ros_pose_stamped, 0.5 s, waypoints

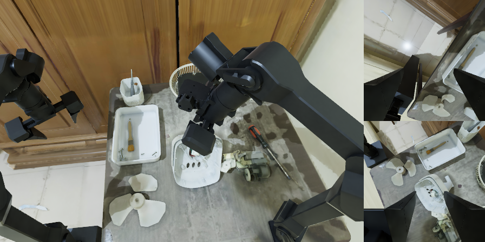R 219 -62 276, 15 41 -90, 90 -43 -5, 46. L 314 325 181, 7 0 -100, 53 -85 4, 86. Camera -61 -6 710, 57 -5 -82, -9 -100 0
right_pose: {position: {x: 0.2193, y: -0.0622, z: 0.2757}, orientation: {x: -0.828, y: -0.516, z: -0.173, w: 0.137}}
right_gripper: {position: 0.0462}
left_pose: {position: {x: 0.3136, y: 0.3252, z: 0.1813}, orientation: {x: 0.960, y: 0.278, z: 0.031, w: 0.009}}
left_gripper: {position: 0.0856}

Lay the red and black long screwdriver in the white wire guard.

right_pose: {position: {x: 0.3010, y: -0.1889, z: 0.1852}, orientation: {x: -0.904, y: -0.370, z: -0.178, w: 0.117}}
right_gripper: {position: 0.0465}
left_pose: {position: {x: 0.3138, y: 0.3249, z: 0.1811}, orientation: {x: 0.960, y: 0.277, z: 0.031, w: 0.009}}
left_gripper: {position: 0.0854}
